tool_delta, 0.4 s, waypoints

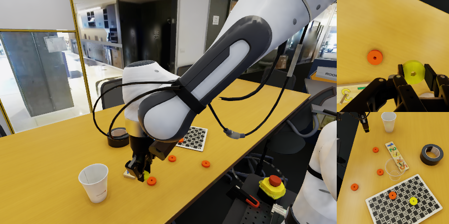R -66 411 400, -1 100 1, -45 1 -89, 35. Camera 527, 1 43 90, 100 -2 0

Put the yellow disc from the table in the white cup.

R399548477500503500485
